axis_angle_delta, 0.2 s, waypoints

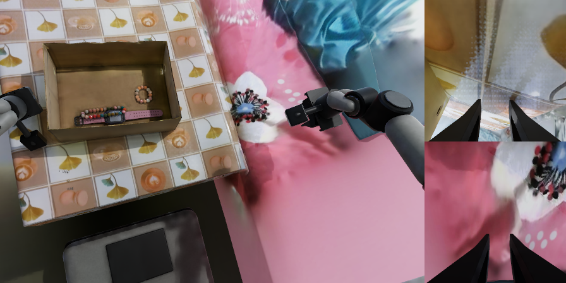R 349 -483 175, 0 1 -100, 100 7 0, 21. L 578 195 20, 54 -14 -83, -13 96 -24, 27. Camera 213 5 798, 19 -32 -93, -26 -93 27

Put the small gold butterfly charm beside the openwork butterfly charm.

right position: 0.0 0.0 0.0; rotation: -0.76 0.54 0.36 0.1; gripper: 2.1
left position: 0.0 0.0 0.5; rotation: 0.43 0.49 -0.76 0.2; gripper: 2.7
